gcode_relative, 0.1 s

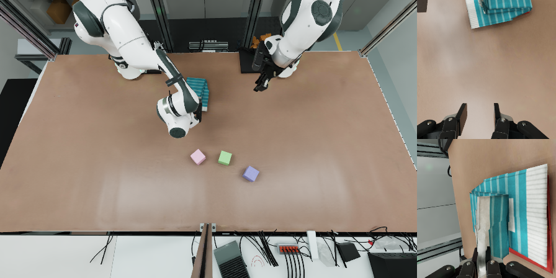R 277 -109 115, -85 2 -53, 52 -8 -85, 12. L 332 250 292, -7 -23 -97, -96 29 0, 40. Camera 824 29 937, -33 -2 -94, 0 100 -2

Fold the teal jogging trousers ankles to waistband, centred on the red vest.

T1 G91 G1 X5.4 Y-0.3 Z-12.2 A-0.1 B0.0 C0.2 S0.5
T2 G91 G1 X0.0 Y0.3 Z-0.1 A0.0 B0.0 C0.0 S40.2
